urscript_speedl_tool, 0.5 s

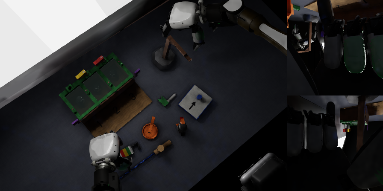R 133 1155 469, -24 78 -58, 89 -7 -46, 95, tips 25 134 70, 27 12 78, 19 75 5, 35 73 -7, 50 72 -24. L -61 1168 80, 72 63 29, -45 10 89, 42, tips 38 -112 66, 38 -44 70, 19 -76 8, 34 -74 -5, 46 -74 -24. Camera 1218, 0 97 22, 100 0 0

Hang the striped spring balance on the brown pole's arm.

speedl(in_tool([0.000, 0.000, 0.000, 0.00, 0.00, 0.00]), a=5) # right
rq_move(0) # right
set_thumb([0.000, 0.000, 0.000]) # right
set_index([0.000, 0.000, 0.000]) # right
set_middle([0.000, 0.000, 0.000]) # right
set_ring([0.000, 0.000, 0.000]) # right
set_little([0.000, 0.000, 0.000]) # right
speedl(in_tool([0.035, 0.000, 0.007, 0.00, 0.00, 0.00]), a=5) # left
rq_move(126) # left
set_thumb([0.000, 0.000, 0.000]) # left
set_index([0.000, 0.000, 0.000]) # left
set_middle([0.000, 0.000, 0.000]) # left
set_ring([0.000, 0.000, 0.000]) # left
set_little([0.000, 0.000, 0.000]) # left
